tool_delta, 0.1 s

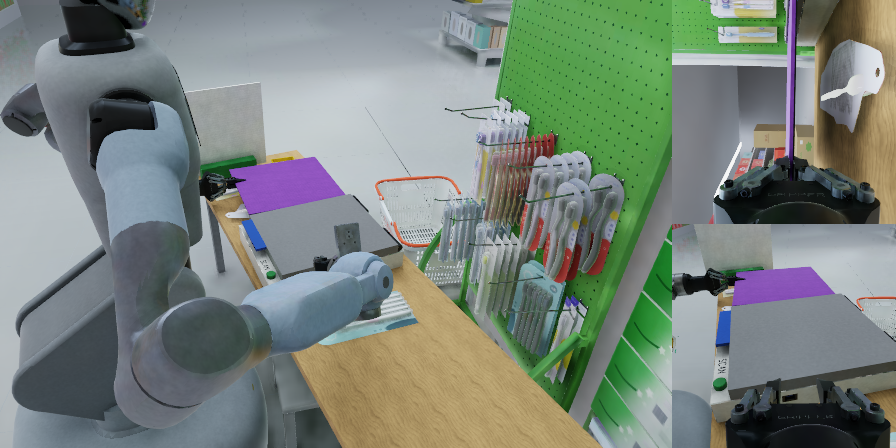R -11 648 861, -18 50 85, 98 1 20, 39. L -284 718 1354, 94 1 35, -1 100 0, 5. Camera 1229, 0 54 84, 100 0 0

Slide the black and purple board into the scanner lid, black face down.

R500500500500500500501 L506499504500500500495
